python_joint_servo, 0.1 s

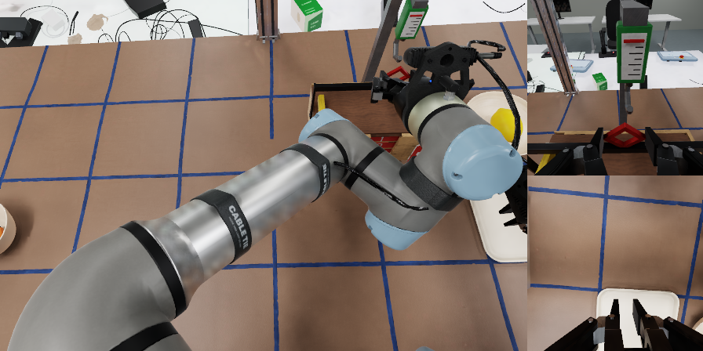R joints 59 -107 129 -114 -90 234, 360 -439 180, 0 0 -100, 100 8 0, 19. L joints -138 -132 -73 -16 129 -28, 606 -245 286, 86 -2 -51, -2 -100 -1, 51. Camera 177 -12 798, 42 4 -91, -2 -100 -5
right.servo_j([1.025, -1.867, 2.259, -1.983, -1.570, 4.081])
right.gripper.move(0.019)
left.servo_j([-2.414, -2.301, -1.270, -0.277, 2.259, -0.496])
left.gripper.move(0.051)

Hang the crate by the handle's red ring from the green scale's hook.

right.gripper.move(0.018)
left.servo_j([-2.420, -2.303, -1.256, -0.281, 2.265, -0.503])
left.gripper.move(0.012)
